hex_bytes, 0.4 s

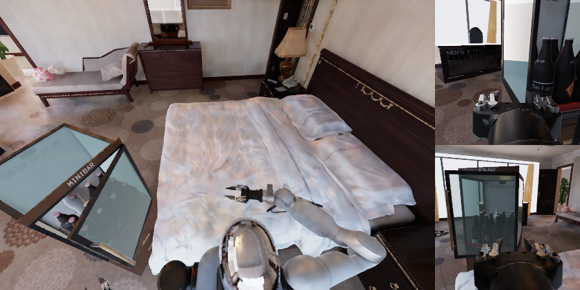R 60 843 460, -97 14 18, 18 0 98, 46. L -594 1052 89, -79 21 58, 59 0 81, 56. Camera 1261, 1 72 70, 100 -1 0

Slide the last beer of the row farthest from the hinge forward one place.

done
